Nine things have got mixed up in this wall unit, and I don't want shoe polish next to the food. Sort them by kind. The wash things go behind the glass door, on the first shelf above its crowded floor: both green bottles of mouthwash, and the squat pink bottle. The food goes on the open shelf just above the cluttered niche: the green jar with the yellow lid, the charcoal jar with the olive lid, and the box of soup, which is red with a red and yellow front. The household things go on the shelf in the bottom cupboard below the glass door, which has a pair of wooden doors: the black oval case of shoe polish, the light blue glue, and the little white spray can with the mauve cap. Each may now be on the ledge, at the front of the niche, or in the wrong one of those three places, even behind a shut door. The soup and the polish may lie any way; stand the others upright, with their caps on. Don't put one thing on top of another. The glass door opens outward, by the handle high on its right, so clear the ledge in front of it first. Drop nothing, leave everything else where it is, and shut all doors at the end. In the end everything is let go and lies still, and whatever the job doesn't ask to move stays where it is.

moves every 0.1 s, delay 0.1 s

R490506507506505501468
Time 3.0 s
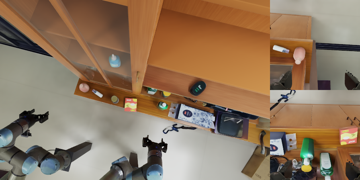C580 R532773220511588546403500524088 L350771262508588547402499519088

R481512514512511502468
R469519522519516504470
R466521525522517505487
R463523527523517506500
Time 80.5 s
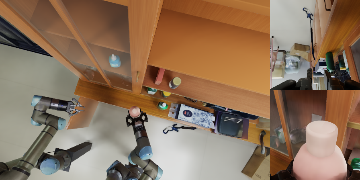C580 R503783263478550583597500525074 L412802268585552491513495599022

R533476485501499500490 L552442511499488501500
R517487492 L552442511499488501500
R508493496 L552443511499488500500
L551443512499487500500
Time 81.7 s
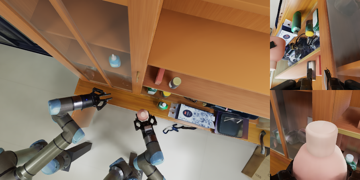C580 R512777259477550584597500526074 L469739283580553529467498594022

L551445516499487500500
L548449515499488500500
L544454514499489500500
L535465510499492500500
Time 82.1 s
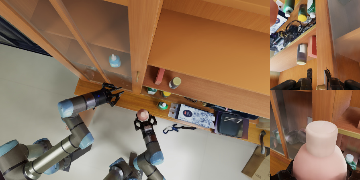C580 R512777259477550584597500526074 L486719289575553540453499588022

L527473508499494500500
L514488504500497500500
L506496503
hold
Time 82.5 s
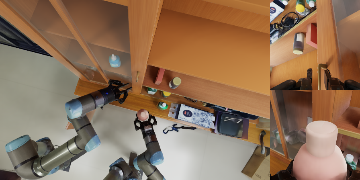C580 R512777259477550584597500526074 L493713291573553544448500586022

hold
hold
L507499506
L514498511
L522499515
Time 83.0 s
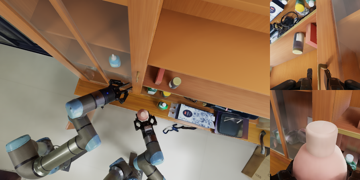C580 R512777259477550584597500526074 L495712293573553544448500586022

L524500515
L521501514
L518501511
L512502508500500500495
